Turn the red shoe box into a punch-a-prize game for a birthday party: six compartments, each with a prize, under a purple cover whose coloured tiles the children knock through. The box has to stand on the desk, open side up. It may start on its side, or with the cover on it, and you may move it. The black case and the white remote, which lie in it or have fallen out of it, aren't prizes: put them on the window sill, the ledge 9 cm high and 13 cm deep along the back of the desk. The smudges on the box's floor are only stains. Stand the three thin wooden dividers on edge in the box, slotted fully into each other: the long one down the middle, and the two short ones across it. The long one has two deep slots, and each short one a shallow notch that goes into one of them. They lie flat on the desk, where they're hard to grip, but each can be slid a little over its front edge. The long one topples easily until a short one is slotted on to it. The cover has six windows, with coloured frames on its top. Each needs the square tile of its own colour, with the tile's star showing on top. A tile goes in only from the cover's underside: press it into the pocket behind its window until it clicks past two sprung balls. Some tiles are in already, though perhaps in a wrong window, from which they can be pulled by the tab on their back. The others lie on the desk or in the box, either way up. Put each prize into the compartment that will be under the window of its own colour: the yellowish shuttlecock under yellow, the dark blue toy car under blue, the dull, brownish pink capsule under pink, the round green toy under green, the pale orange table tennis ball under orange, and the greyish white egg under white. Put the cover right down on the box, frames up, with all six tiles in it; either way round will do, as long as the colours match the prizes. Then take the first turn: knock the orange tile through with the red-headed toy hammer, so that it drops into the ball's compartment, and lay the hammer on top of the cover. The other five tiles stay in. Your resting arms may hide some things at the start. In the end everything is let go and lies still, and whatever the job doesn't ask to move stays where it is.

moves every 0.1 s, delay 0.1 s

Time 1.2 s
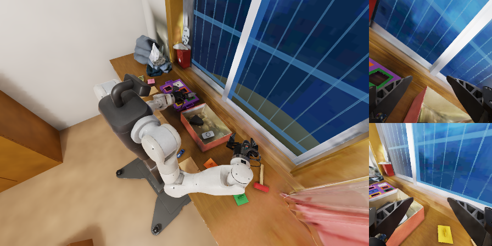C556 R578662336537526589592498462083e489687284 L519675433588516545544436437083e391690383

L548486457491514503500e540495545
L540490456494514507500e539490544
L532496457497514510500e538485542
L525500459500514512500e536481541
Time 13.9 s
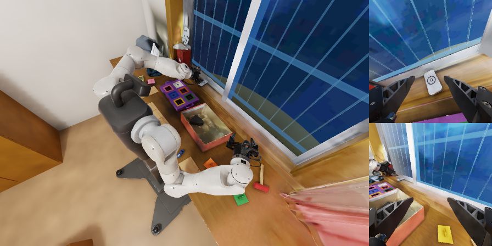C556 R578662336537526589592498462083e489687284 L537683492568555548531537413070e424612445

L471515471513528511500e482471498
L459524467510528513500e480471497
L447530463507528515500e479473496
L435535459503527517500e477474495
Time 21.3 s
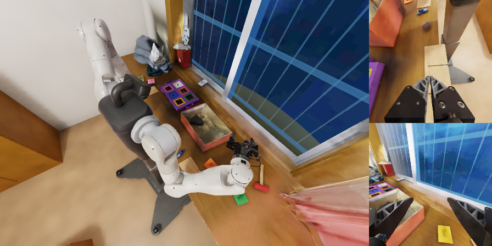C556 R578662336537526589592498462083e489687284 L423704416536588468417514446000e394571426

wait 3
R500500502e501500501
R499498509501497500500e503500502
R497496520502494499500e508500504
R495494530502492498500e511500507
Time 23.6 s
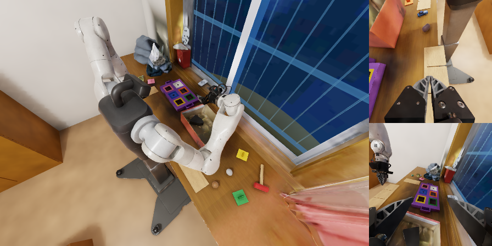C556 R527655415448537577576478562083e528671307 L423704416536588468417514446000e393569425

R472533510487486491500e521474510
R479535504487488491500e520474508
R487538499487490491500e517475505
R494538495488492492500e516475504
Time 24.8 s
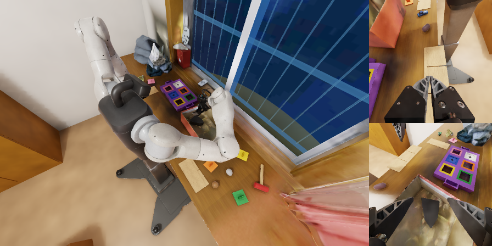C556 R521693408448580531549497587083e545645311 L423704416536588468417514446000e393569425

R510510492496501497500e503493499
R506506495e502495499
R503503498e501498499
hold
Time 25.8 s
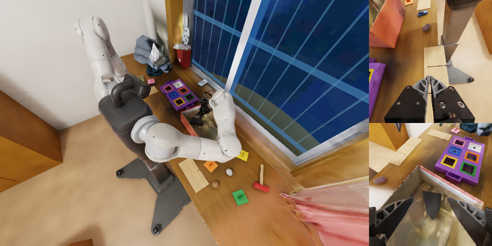C556 R524699406451583528549499587083e545643310 L423704416536588468417514446000e393569425

R499516501
R499516501499499500500
R499514501e501497505
R500514500e501497503
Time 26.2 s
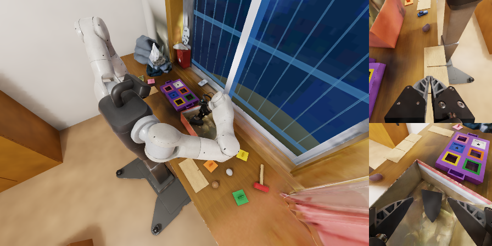C556 R524704407451583527548500588083e545644312 L423704416536588468417514446000e393569425

R501514499
R500515500
R499516499
R500516499
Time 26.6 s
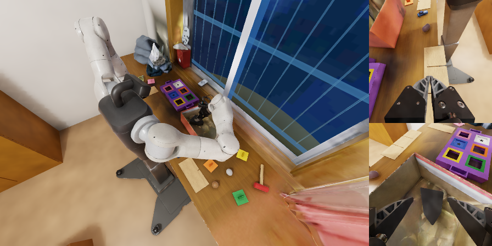C556 R524709407451583527548500588083e545645313 L423704416536588468417514446000e393569425

R500517499
R499517500
R499517499
R499511499
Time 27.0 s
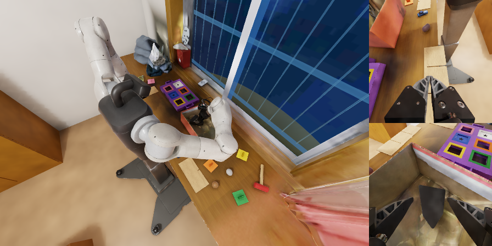C556 R524715407451583527548500588083e544647314 L423704416536588468417514446000e393569425

R499511499
R500513500
R499517499
R499517499
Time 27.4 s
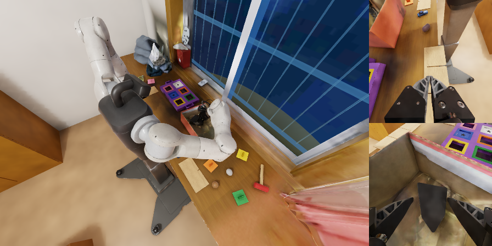C556 R524720407451583527548500588083e543648314 L423704416536588468417514446000e393569425

R499516499
R500512499
R500506499500500500460
R499502499500500500460
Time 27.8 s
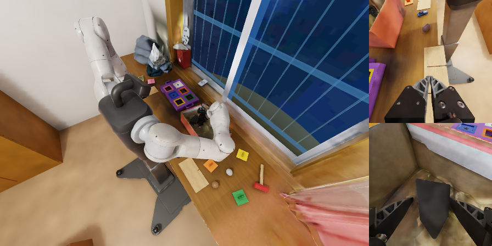C556 R524725407451583527548500588077e542650315 L423704416536588468417514446000e393569425

R499501499500500500460
R499501499500500500460
R499501499500500500460
R499501499499500500460
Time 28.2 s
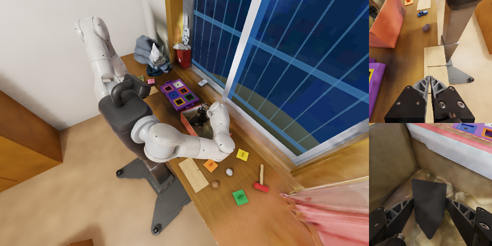C556 R524725407451583527548500588064e542650315 L423704416536588468417514446000e393569425

R499498499
R499495499
R499489499
R500485500
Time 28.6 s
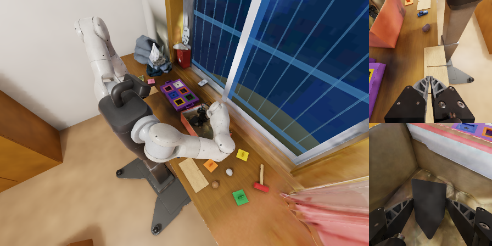C556 R524724406451583526548501588064e542650315 L423704416536588468417514446000e393569425

R500482502
R500487502
R499487501
R499485500
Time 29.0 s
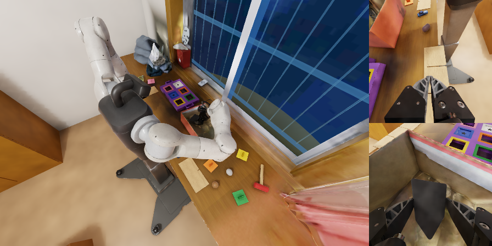C556 R524719406451583526548501588064e543648314 L423704416536588468417514446000e393569425

R500482501
R500482502
R499482501
R499482501
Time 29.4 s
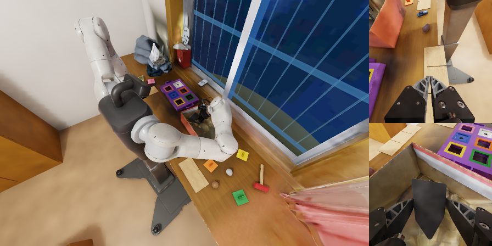C556 R524713406451583526548501588064e544646313 L423704416536588468417514446000e393569425

R500483501
R500483501
R499488501
R499488501e504489499
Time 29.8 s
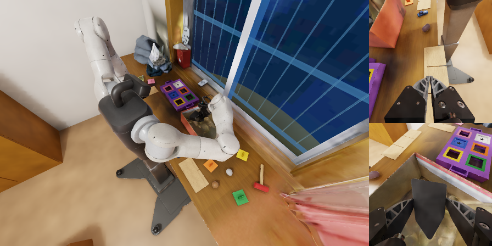C556 R525708406451583526548501588064e545644313 L423704416536588468417514446000e393569425

R499485500e504488499
R501483501
R499483501
R499482501
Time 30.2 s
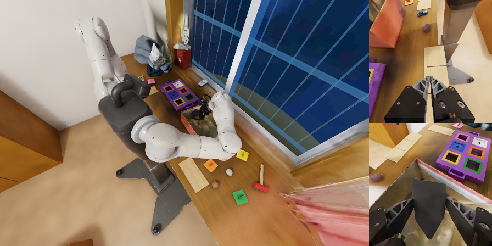C556 R524702406451583526548501588064e546640312 L423704416536588468417514446000e393569425

R500482501
R500483501
R499483501
R499488500e503489499
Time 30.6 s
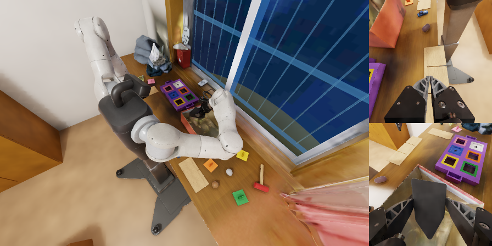C556 R524696406451583526548501588064e547638312 L423704416536588468417514446000e393569425

R499494500e502491499
hold
hold
R499498501
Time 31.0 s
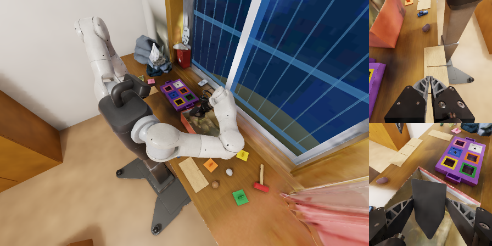C556 R524695406451583526548501588064e547636313 L423704416536588468417514446000e393569425

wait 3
R501498506502501500490e500501502
R503494523506505500490e498505507
R507487545510511500490e496510515
R512481563513516501490e493514523
R518475574516521502490e490518527
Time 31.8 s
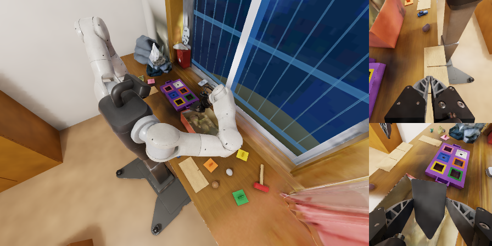C556 R527690423456579544560489580064e545639318 L423704416536588468417514446000e393569425

R525472578517526503490e487521529
R531473574517529506490e483524530
R537478565514531508490e480525530
R542488552510532510490e477525530
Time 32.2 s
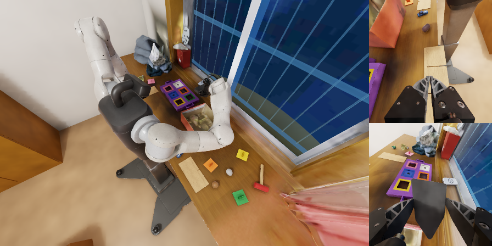C556 R537679451473564572584479550064e540647328 L423704416536588468417514446000e393569425

R542499539507531512490e475525527
R540513525503530513490e474523523
R534524514500526512490e476520520
R524529506498521511490e478516516
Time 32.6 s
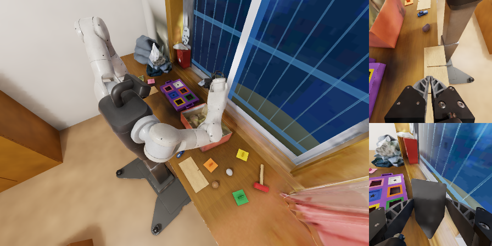C556 R555680466501556583600492504064e530656339 L423704416536588468417514446000e393569425

R516528500497516509490e483512511
R508519499497509506490e490507507
R503509499499503503490e496503503
R502503499
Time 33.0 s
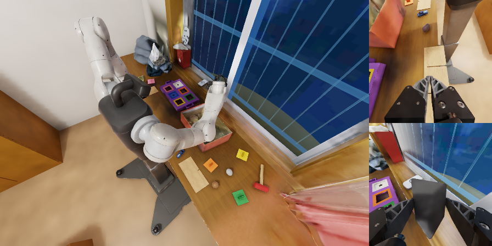C556 R559688467508559581599500489064e525660343 L423704416536588468417514446000e393569425

R501502499
R501502499
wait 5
R501505503
R501510507
R500512510
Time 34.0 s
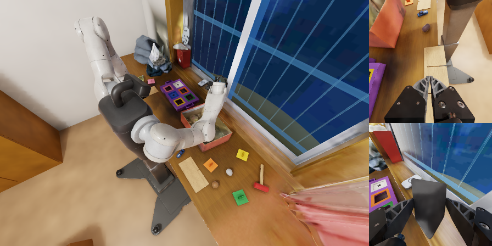C556 R560690467509558581599500489064e524659344 L423704416536588468417514446000e393569425

R500511510
R500511509
R500508507
R499510505
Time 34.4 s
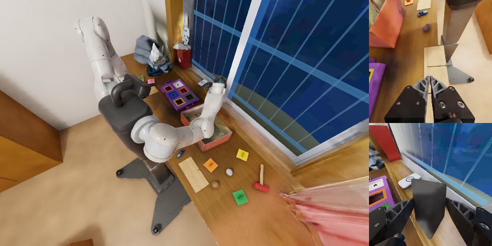C556 R560694470509558581599501489064e523658347 L423704416536588468417514446000e393569425

R500512503
R499513502
R499513501
R499514501
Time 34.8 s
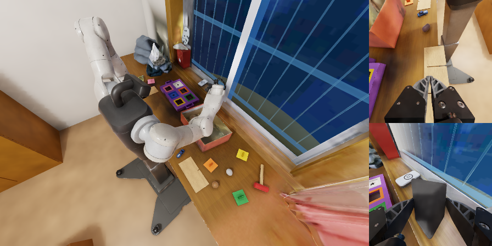C556 R561698472509558581599500489064e522657349 L423704416536588468417514446000e393569425

R499514499
R499510498498500500519
R499506498498500500519
R499504499499500500517
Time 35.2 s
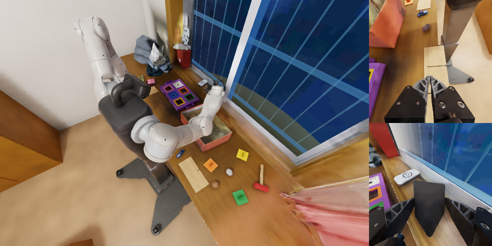C556 R561702472509558581599500489079e521657350 L423704416536588468417514446000e393569425

R498501500
R498501500
hold
hold
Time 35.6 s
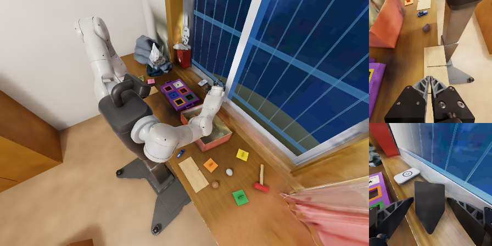C556 R561702472509558581599500489081e521658349 L423704416536588468417514446000e393569425

R499496497
R499491494
R499487492
R499486492
R499490495
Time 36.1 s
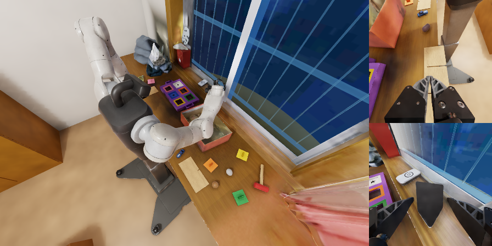C556 R560698469509559580599500489081e522659347 L423704416536588468417514446000e393569425

R499490495
R498489493
R499487492
R499487493
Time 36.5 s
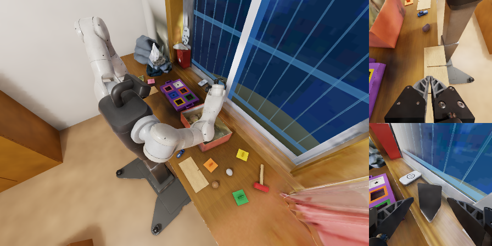C556 R560694467509559580599500489081e524661343 L423704416536588468417514446000e393569425

R499487493
R499486493
R499489494
R500494497
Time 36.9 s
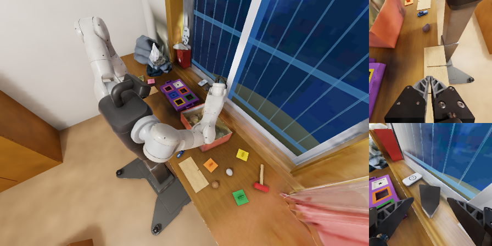C556 R559689464509559580599500489081e525662341 L423704416536588468417514446000e393569425

hold
hold
hold
R501499498e501500498
R503496495502499499500e504501493
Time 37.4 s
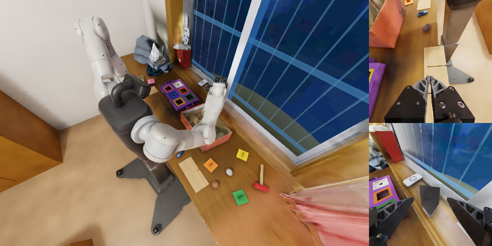C556 R560688463509559581599500489081e526662339 L423704416536588468417514446000e393569425

R506491491504497497500e509501485
R507488486505494495500e513500478
R506486481506492493500e516498470
R501486475506490492500e518497463
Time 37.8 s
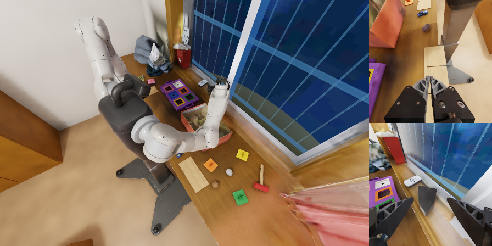C556 R563683458506552585600494496081e531662330 L423704416536588468417514446000e393569425

R494488469506487492500e519495456
R486489463506484492500e518492451
R477495456504483492500e516488447
R466500450502481493500e513484444
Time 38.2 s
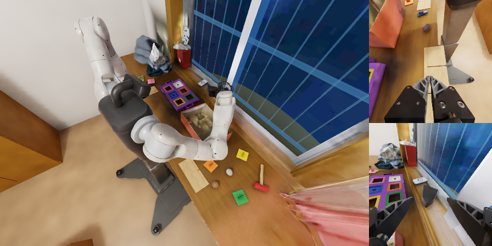C556 R560678445496544590598484513081e537659314 L423704416536588468417514446000e393569425

R456505443501478495500e510479442
R449509437499477497500e506474442
R444512431497477499500e501470443
R439512427497478501500e497466445
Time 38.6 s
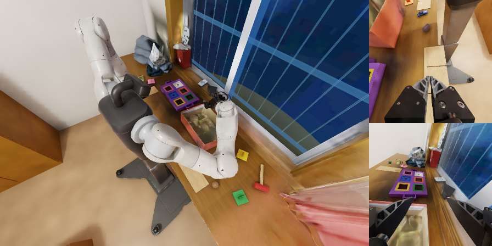C556 R539680418468544584586478545081e540648288 L423704416536588468417514446000e393569425

R437510424496479504500e492464448
R435507423495480506500e489462453
R438502426495482508500e486461459
R441498431496484509500e484462465
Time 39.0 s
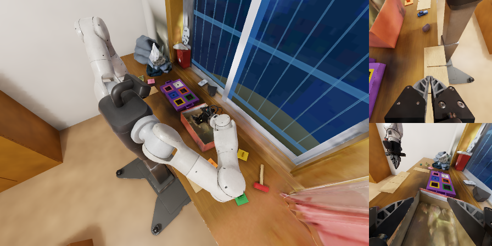C556 R517682391445545571574485566081e537635271 L423704416536588468417514446000e393569425

R446493438497486509500e483464470
R452489446497489509500e483467476
R459487456498492508500e484471481
R467488466499494507500e486476486
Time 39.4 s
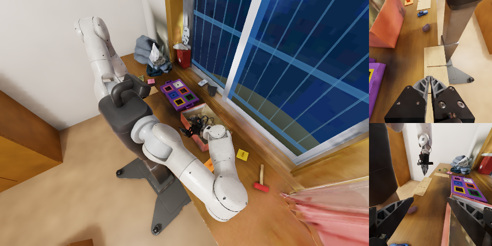C556 R496678367428539558562497579081e531621259 L423704416536588468417514446000e393569425

R476490475499495506500e490483491
R486494485499497503500e494490495
R494498494e498496498
R498500498
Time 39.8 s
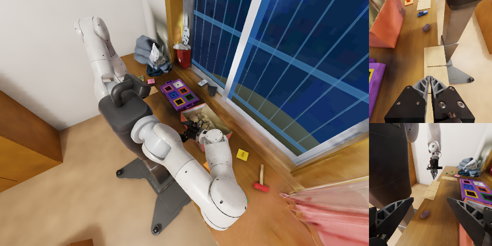C556 R488675358423535553557501582081e527615255 L423704416536588468417514446000e393569425

hold
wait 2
R506508498499502499500e498497499
R523528490496509493500e493490495
R545552475492516486500e484480490
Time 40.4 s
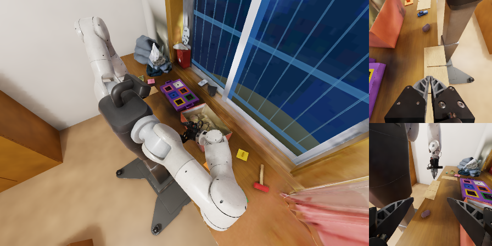C556 R490677357425537555559501581081e526613255 L423704416536588468417514446000e393569425

R559566454489520482500e478472487
R563566433487521480500e474468488
R555557416486519480500e471466490
R542542413487515483500e473469493
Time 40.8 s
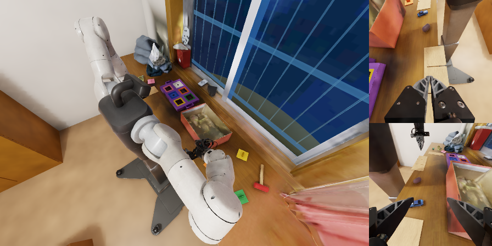C556 R513702337455563564577492563081e518603250 L423704416536588468417514446000e393569425

R526527424490511488500e478475496
R513514450493507493500e486485498
R504506478497503497500e494494499
R502501496
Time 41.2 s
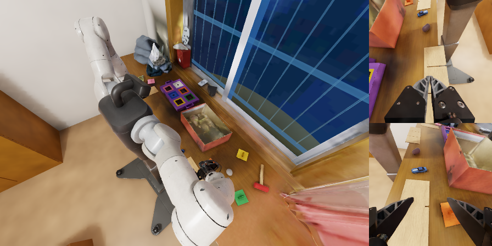C556 R522712312474576560583486553081e509594249 L423704416536588468417514446000e393569425

hold
hold
hold
hold
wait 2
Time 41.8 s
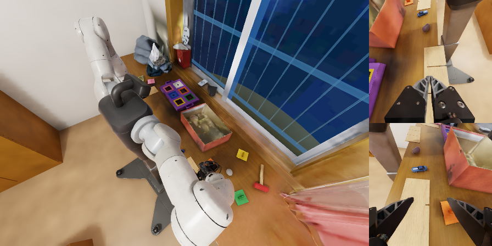C556 R523712311475576560584486553081e510594249 L423704416536588468417514446000e393569425

hold
R504505501500500500460
R507510503500500500460
R509511503500501500460
R510511503500501500460
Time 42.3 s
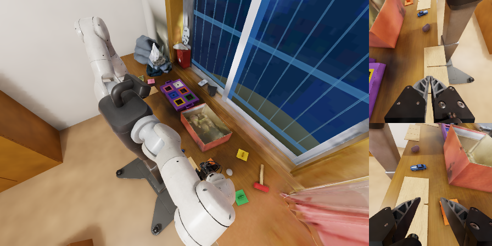C556 R524714312474576560584486553044e511596249 L423704416536588468417514446000e393569425

R510511503500500500462
R507509502500500500478
R504504501
hold
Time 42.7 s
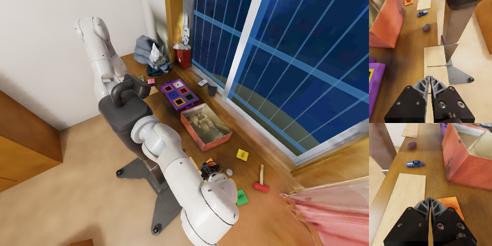C556 R528718313474576560584486553000e515600249 L423704416536588468417514446000e393569425

R500505500
R500509500
R500511499
R500510499
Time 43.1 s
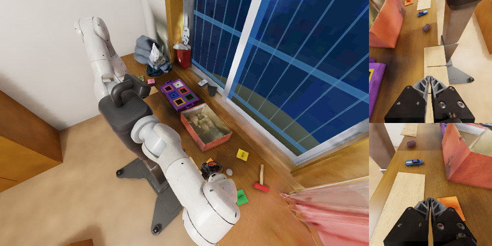C556 R528720313475575561584486553000e516602250 L423704416536588468417514446000e393569425

R499509499
R499509498
R499508498
R499507498
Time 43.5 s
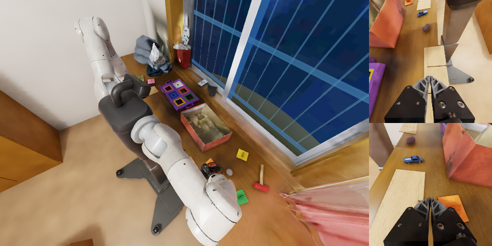C556 R528723313475576561584486553000e518604250 L423704416536588468417514446000e393569425

R499506499
R499506498
R499506498
R499506498
